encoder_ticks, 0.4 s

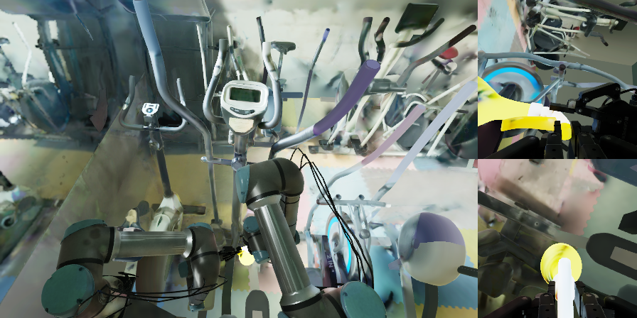R joints 111 -14 120 -195 -90 -90, 332 -115 639, 0 0 -100, -93 -37 0, 25. L joints 19 35 69 -283 -87 81, 311 -61 651, 38 -93 -2, 15 4 99, 14. Camera -96 -59 1912, 64 2 -77, 4 -100 2
3312,1887,3410,-174,1023,1022,25,2260,2443,2837,-1172,1064,2967,14

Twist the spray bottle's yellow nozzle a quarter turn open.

3312,1887,3410,-174,1023,1022,0,2263,2442,2838,-1169,1059,2439,0
